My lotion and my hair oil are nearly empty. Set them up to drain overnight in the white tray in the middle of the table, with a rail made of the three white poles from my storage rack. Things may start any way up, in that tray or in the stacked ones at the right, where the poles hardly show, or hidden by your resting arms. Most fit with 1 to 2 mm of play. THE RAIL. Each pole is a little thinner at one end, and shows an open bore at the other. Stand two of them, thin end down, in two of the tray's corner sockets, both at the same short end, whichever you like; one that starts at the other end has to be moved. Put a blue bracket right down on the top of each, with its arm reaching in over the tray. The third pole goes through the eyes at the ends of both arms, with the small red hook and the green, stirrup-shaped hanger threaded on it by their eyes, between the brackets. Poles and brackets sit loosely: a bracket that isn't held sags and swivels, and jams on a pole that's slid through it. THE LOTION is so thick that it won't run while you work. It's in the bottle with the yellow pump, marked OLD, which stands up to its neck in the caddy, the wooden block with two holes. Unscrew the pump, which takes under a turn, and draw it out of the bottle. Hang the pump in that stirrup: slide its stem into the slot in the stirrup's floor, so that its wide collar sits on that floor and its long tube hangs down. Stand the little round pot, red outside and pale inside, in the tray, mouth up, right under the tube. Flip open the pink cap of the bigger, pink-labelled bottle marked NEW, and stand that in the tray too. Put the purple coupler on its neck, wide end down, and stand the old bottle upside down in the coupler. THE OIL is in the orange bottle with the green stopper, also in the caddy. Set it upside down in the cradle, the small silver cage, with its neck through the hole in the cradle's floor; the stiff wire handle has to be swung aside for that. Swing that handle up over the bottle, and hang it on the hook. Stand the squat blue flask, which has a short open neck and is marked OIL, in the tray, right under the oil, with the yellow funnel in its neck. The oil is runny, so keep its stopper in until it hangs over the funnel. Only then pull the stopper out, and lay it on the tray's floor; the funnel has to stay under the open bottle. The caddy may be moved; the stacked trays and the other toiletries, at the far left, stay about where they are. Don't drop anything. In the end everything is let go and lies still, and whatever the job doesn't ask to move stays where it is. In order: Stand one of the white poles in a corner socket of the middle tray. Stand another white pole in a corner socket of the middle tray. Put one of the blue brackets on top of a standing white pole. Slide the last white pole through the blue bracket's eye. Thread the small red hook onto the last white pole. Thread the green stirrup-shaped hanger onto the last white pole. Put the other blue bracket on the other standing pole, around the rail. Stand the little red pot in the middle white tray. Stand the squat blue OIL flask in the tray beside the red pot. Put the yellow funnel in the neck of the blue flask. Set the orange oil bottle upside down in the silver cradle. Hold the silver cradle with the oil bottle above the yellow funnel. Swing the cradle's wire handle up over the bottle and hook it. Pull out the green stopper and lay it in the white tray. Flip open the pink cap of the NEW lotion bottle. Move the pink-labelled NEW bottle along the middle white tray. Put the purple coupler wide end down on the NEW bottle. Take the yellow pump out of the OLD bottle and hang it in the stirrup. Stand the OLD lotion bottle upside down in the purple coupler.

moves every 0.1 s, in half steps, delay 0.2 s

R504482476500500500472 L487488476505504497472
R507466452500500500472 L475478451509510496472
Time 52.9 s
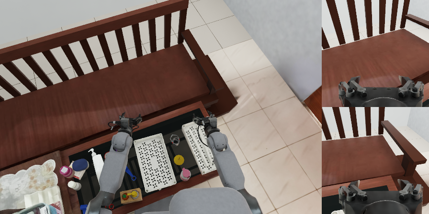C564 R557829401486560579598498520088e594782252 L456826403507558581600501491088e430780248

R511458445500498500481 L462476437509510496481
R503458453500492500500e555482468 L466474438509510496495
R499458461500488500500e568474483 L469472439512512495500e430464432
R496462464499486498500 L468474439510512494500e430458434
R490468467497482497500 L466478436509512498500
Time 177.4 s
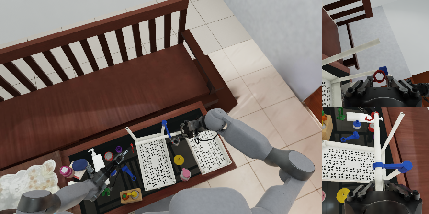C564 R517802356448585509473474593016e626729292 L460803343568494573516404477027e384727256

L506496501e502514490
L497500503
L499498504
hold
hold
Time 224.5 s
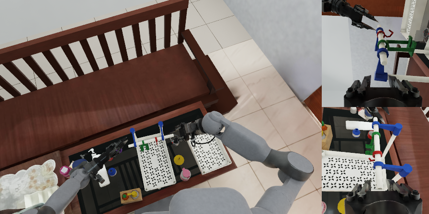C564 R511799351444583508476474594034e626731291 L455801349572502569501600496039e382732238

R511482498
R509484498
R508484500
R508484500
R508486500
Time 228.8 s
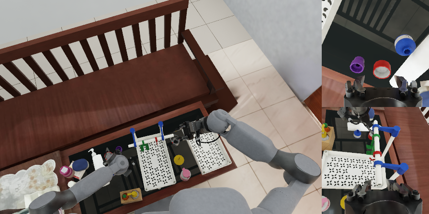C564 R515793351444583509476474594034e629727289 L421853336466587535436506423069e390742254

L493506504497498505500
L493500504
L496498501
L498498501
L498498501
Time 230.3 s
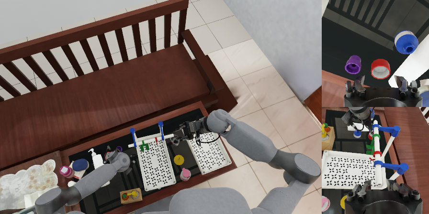C564 R515793351444583509476474594034e629727289 L417857339462586533437501422069e393746258

L491524502
L494520501
L494516501
L496516499
L496516499
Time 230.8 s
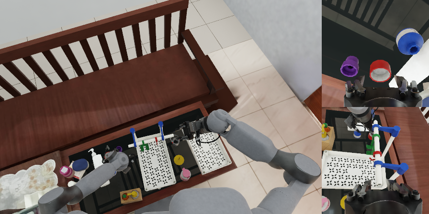C564 R515793351444583509476474594034e629727289 L415863340461586533437501422069e394748259

L496518499
L498514500
L501508496498498500460
L503504497500500500460
L502502499500500500460
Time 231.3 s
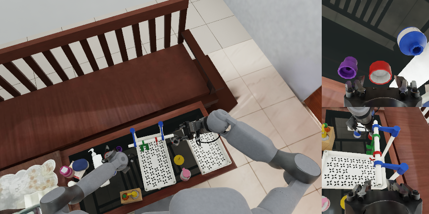C564 R515793351444583509476474594034e629727289 L414865341461586532438501422064e395749259

L501502496500500500460
L501502496500500500460
L500502498500500500460
hold
hold
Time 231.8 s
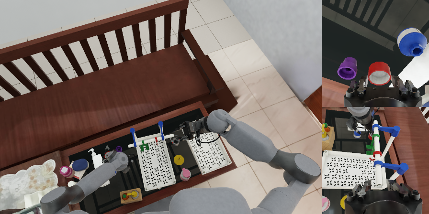C564 R515793351444583509476474594034e629727289 L414866341461586532438501422052e395749259

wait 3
L508472492
L515440487
L535440482
L551454477503498497490
L562466466
L536478478
L536480478501500496490
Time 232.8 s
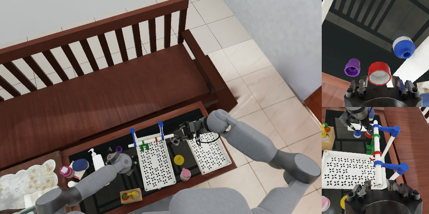C564 R515793351444583509476474594034e629727289 L421856335461587531439501421052e393746257

L542472469
L556470462
L541480477
L548482487501506496490
L557476487500508498490
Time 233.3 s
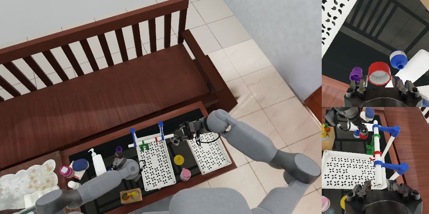C564 R515793351444583509476474594034e629727289 L431850327462587531439502421052e393746257

L565476487500510498490
L567480506502516499490
L570484519502524499490
L567486522500524500490
L564486526502524500490
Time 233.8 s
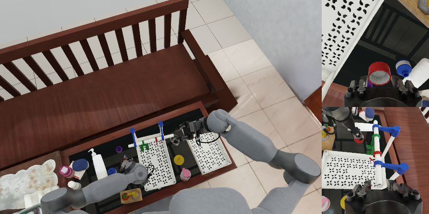C564 R515793351444583509476474594034e629727289 L448846325467588536430503429052e396749261

L567484529502528500490
L562486525501526502490
L565486530503526503490
L567490529503528503490
L555492526503522503490
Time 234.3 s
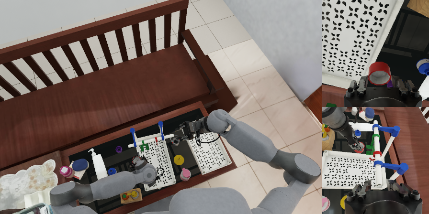C564 R515793351444583509476474594034e629727289 L462844329475587542416502445052e401752267

L539512534501518502490e524498539
L531528542501516502490e524496539
L510522533503510505490
L498524524
L490526524
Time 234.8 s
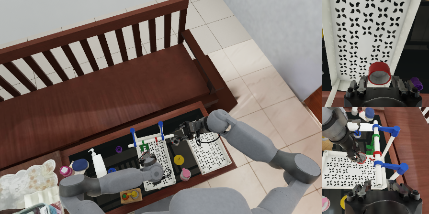C564 R515793351444583509476474594034e629727289 L474847336481586547408501461052e407753274

L488526524
L490524516
L493518513
L493514511e505494514
L496512509e504492515
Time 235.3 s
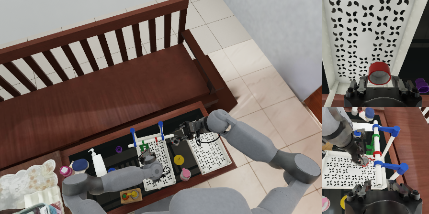C564 R515793351444583509476474594034e629727289 L473853341481586548407501462052e409754276

L494508515
L496508516
L495508513
L498504510
L497500505
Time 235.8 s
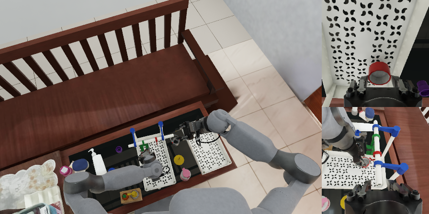C564 R515793351444583509476474594034e629727289 L473857342481586548407501462052e410754277

L499498504
L499498504
L499498504
L499498504
L499498504
L499498504
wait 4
L500508500
L500514500
L500518498
L499518496
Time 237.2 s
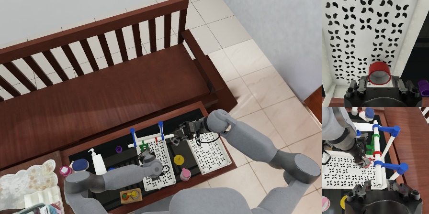C564 R515793351444583509476474594034e629727289 L472858344481586548407501462052e411755277

L499516496
L499516498
L499514498
L499508498498500500518
L499504498498500500518
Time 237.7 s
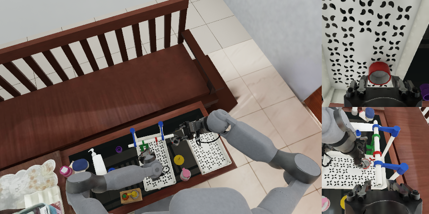C564 R515793351444583509476474594034e629727289 L472861344481586548407501462052e412756277

L499502498500500500515
L498502500500500500505
hold
hold
hold
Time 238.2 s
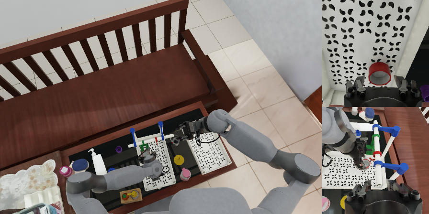C564 R515793351444583509476474594034e629727289 L472862344481586547407501463068e412756277

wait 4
L502484490
L506468483
L516452477
L520440476
L490458473502496499471
L458478471502492499471
L437492464500490500480
